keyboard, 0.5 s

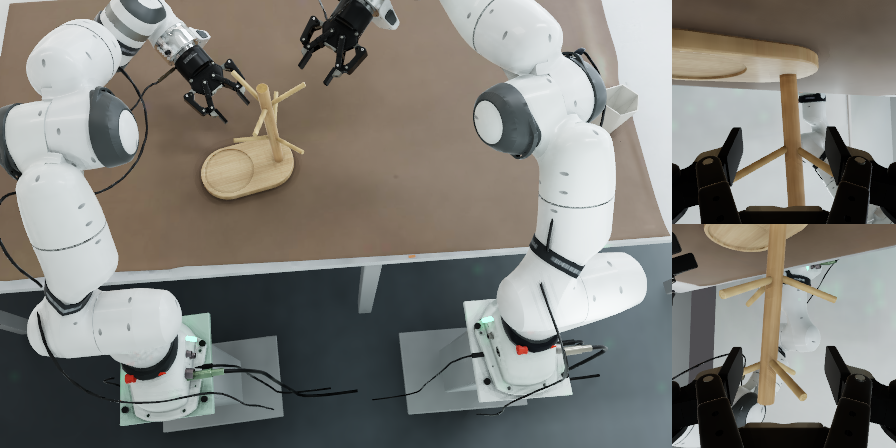R -60 931 684, -57 35 -74, 80 5 -60, 63. L -246 1048 668, 65 40 -64, 72 -5 70, 64. Camera 1138, -1 94 35, 100 2 0

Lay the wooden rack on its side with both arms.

R> a13 f4 s8 k4 e2 j2 x1 L> d8 f5 s6 k3 q2 l1 x1
